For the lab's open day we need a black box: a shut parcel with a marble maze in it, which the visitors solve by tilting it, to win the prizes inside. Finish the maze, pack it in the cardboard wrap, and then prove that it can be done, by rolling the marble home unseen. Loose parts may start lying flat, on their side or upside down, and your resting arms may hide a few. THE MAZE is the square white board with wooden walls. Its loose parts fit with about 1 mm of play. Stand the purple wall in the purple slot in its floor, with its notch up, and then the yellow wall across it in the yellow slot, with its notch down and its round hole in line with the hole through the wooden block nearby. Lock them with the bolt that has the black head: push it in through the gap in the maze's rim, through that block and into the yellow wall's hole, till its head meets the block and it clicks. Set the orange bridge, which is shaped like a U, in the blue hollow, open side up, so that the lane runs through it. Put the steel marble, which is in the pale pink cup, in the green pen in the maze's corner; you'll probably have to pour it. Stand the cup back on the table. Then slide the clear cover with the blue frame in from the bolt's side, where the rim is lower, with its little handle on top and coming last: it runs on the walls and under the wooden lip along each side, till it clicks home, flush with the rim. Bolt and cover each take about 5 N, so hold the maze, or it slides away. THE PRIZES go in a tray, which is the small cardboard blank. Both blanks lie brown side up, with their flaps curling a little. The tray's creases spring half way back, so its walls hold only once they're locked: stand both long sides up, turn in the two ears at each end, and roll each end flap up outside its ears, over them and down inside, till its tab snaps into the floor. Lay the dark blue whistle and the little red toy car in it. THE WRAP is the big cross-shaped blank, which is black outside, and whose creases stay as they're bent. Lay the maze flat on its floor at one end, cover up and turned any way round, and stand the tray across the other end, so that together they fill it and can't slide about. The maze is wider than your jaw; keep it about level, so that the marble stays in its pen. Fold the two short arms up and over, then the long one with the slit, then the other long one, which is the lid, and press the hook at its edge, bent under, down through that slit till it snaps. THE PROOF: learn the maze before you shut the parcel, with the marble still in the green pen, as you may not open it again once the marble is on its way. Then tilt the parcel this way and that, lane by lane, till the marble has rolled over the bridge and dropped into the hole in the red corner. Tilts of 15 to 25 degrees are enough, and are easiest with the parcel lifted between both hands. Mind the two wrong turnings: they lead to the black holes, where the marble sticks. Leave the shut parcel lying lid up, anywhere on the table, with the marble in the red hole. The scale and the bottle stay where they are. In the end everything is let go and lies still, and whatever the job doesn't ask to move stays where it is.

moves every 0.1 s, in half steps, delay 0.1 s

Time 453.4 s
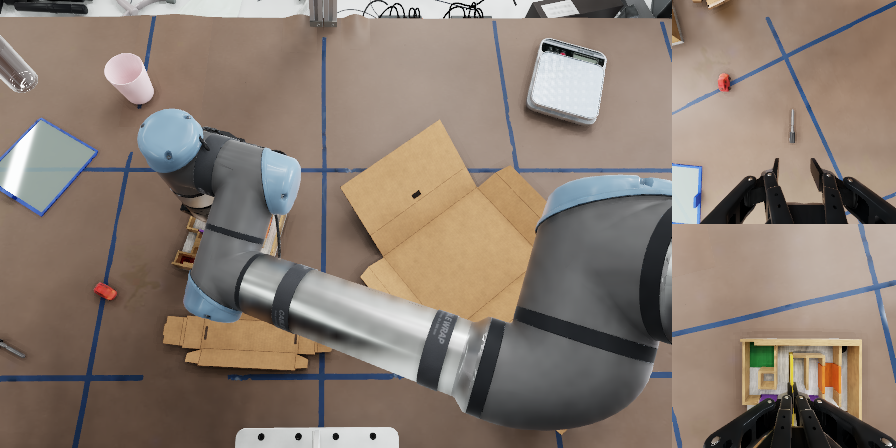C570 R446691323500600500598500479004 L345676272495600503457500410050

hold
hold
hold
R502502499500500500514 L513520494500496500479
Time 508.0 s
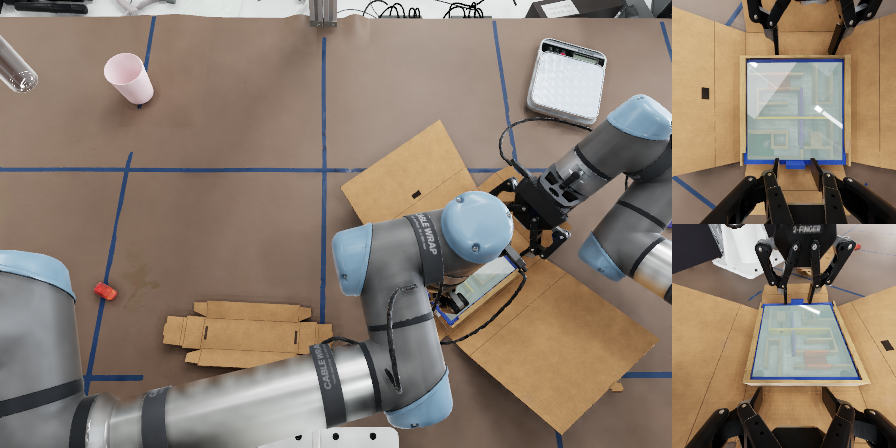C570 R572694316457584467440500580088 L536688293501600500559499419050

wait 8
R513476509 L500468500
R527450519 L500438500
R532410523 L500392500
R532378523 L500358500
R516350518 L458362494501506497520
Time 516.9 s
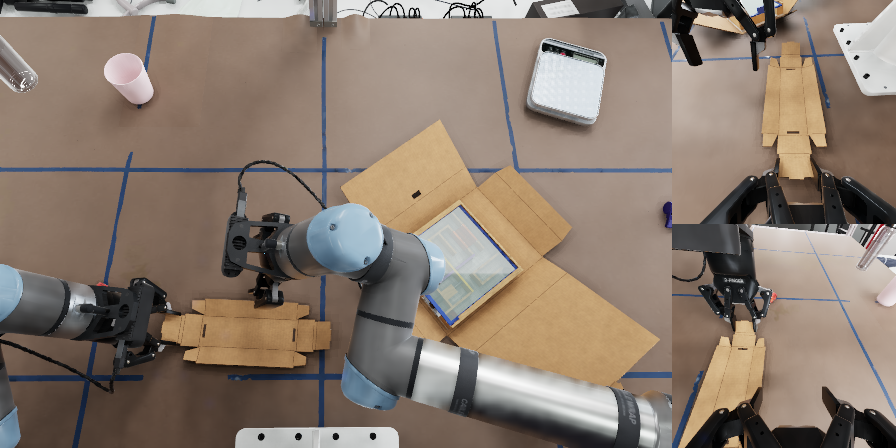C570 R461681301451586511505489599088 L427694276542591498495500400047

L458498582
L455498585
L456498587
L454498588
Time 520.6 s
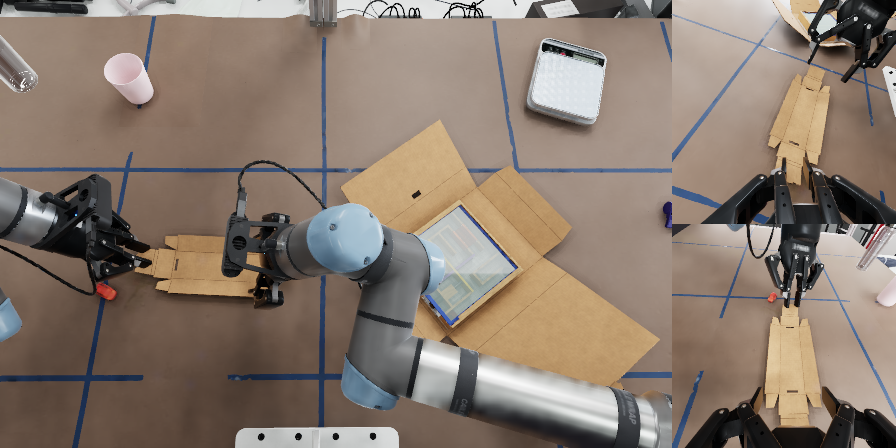C570 R461681301451586511505489599088 L415684305546589497532480407024

L572494496443402491482
L572496495443404491500
L572496496441404491500
L572496496441406491500
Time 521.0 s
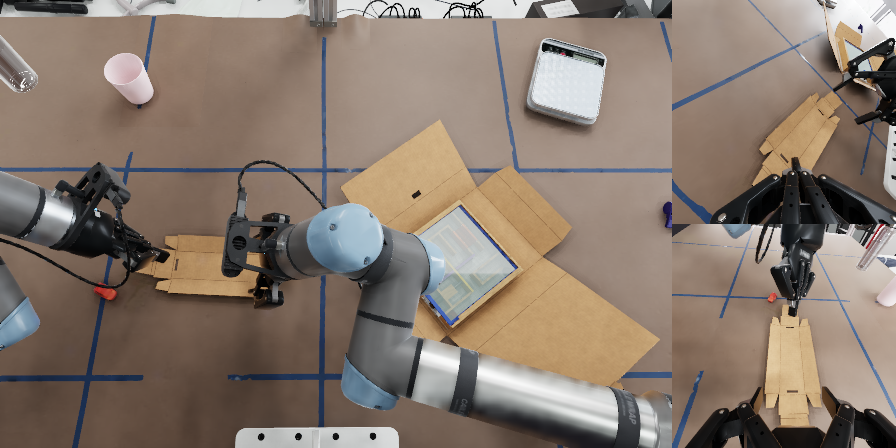C570 R461681301451586511505490599088 L423683305550586497561462431001

L572496496439406492500
L572496496439406492500
L556496497454428493500
L537498499467450496500
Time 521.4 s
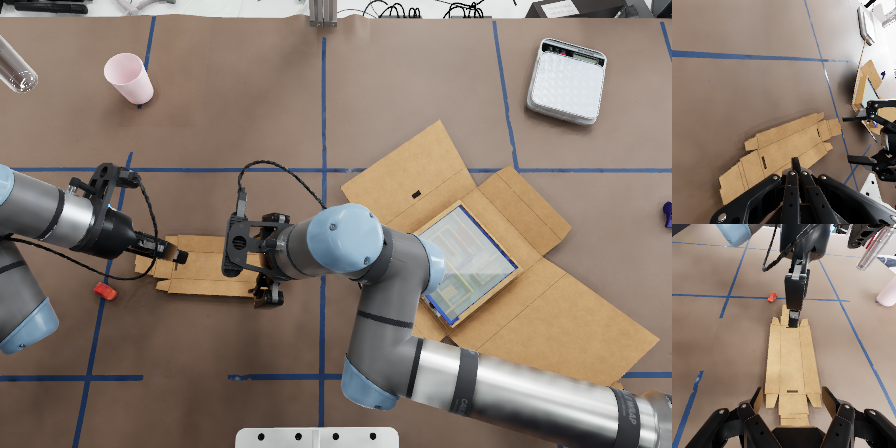C570 R461681301451586511505490599088 L432683304555583497580446476001

L521498500482472497500
L510500499491486499500
L504500501496494499500
hold
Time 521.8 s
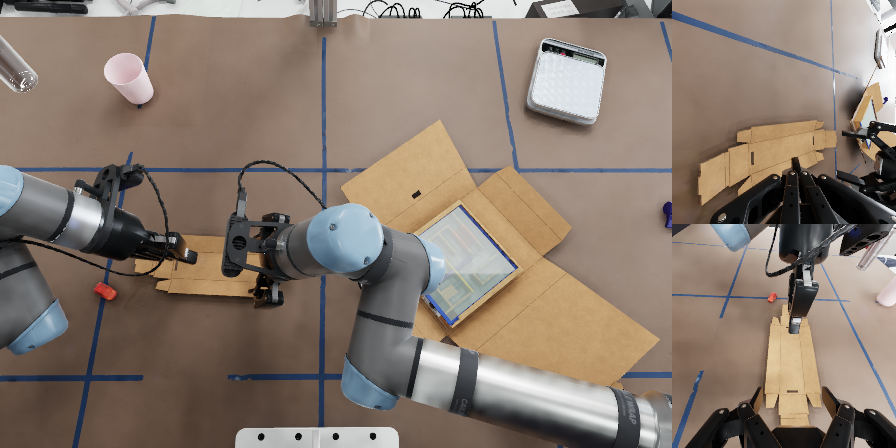C570 R461681301451586511505490599088 L436683304557582497582443495001

hold
hold
hold
hold
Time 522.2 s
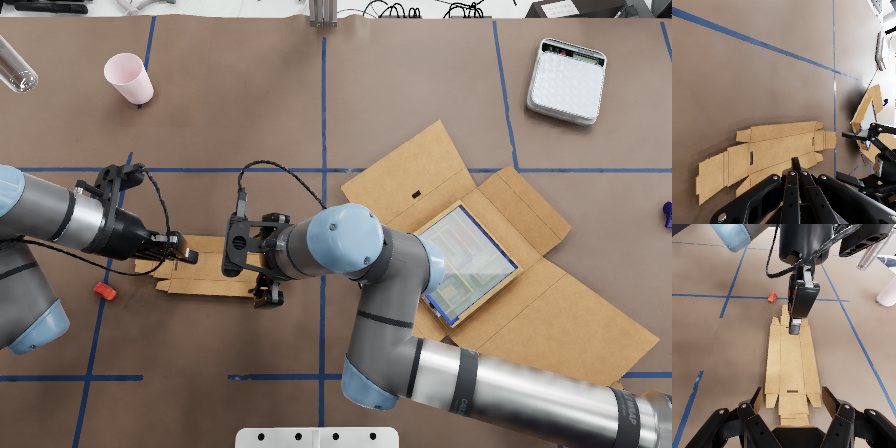C570 R461681301451586511505490599088 L436683304557582497582443497001

R489504499503500501500 L504510501
R478508496505500503500 L511518501
R469514495509500503500 L516526499
R463518495511498503500 L520534498
R458520494513498502500 L523536499
R465518494511498503500 L520532498
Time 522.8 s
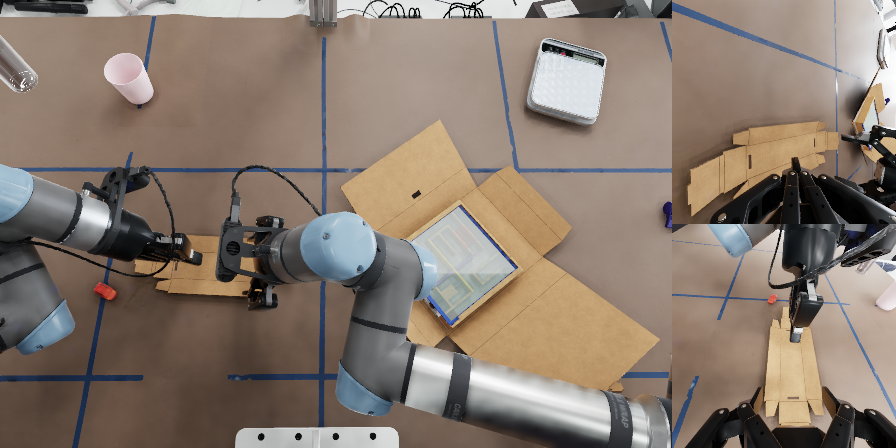C570 R457682301450585514505487599088 L438685304557582497582443496001

R463518495511498503500 L516530499
R463518495511500503500 L515528500
R461520495511500503500 L512528498
R458522494513500502500 L512528498
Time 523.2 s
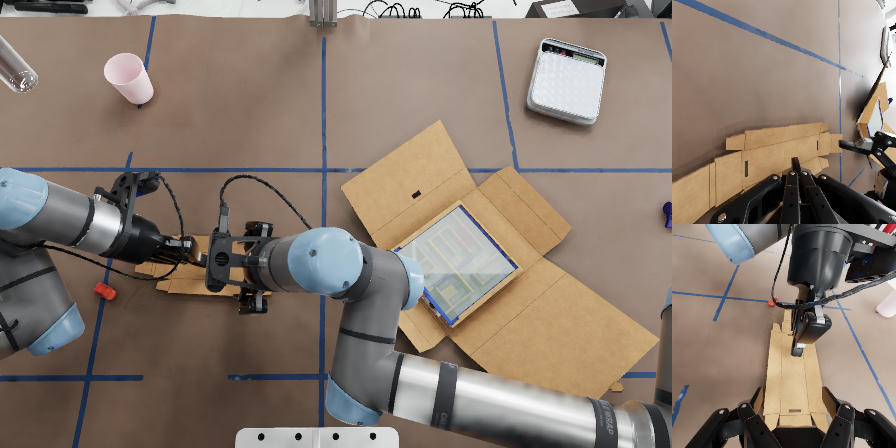C570 R453684300449584518504482598088 L440689304557582497582443496001

R456522495513498502500 L512530498
R465518496511498503500 L510524499
R472524498509498501500 L508520500
R480530502507500502500 L504518499
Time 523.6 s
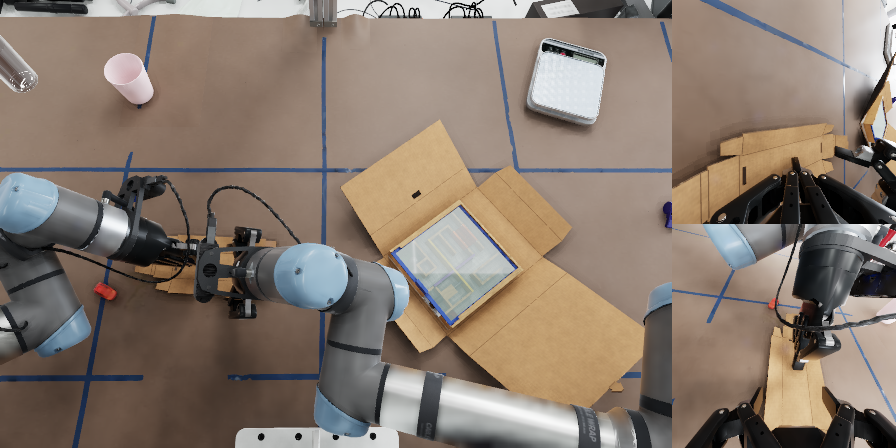C570 R448687300448582522504477597088 L441692304557582497582443496001

R485536505 L502516499
R489534504 L502512499
R492532502 L502510499
R497524509 L502506499
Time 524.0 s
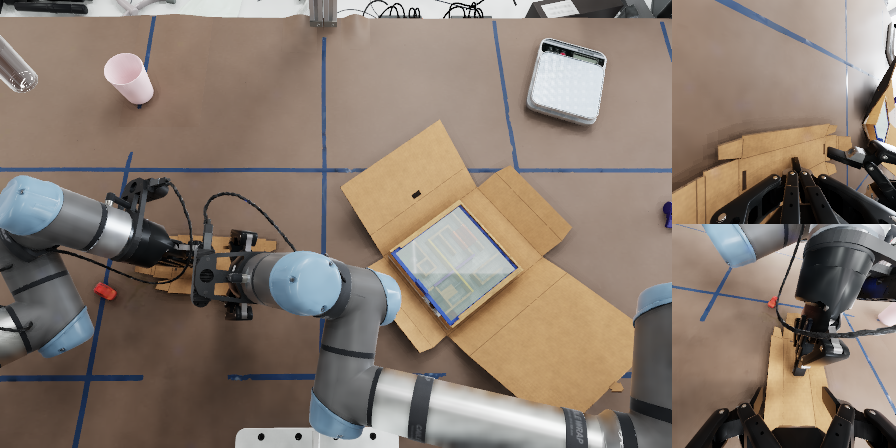C570 R446690300447582524504475597088 L441694304557582497582443496001

R498516515
R500500519
R503488522
R502482520
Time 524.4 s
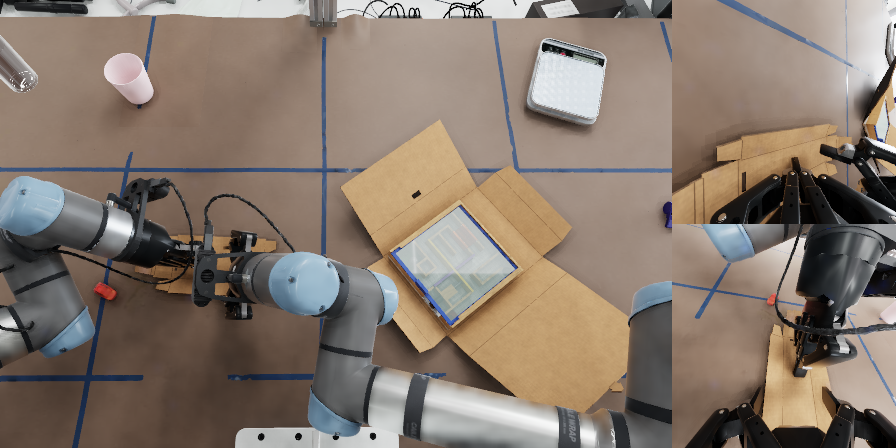C570 R446692301447581524504474597088 L442694304557582497582442496001

R503486522496500501500
R502488527494500500500
R503492529492500500500
R503494529490500501500
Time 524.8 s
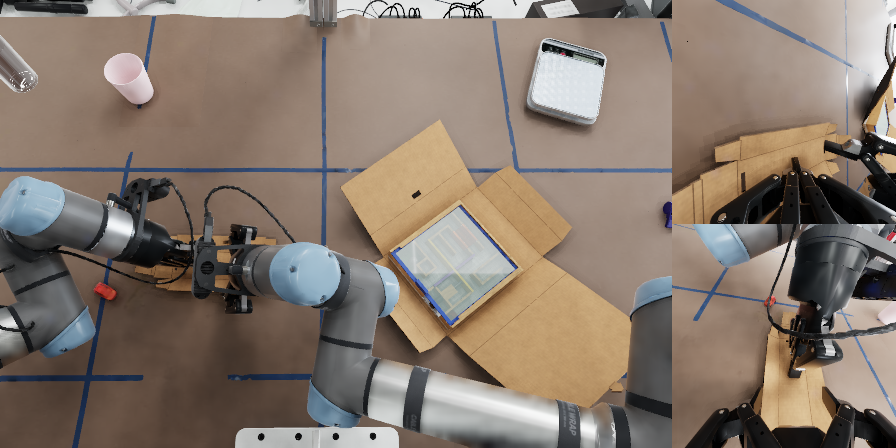C570 R446690303447582523504476597088 L442694304557582497582442496001

R504498526490500501500
R503500524485500500500
R503504522481500500500
R504506520479500500500
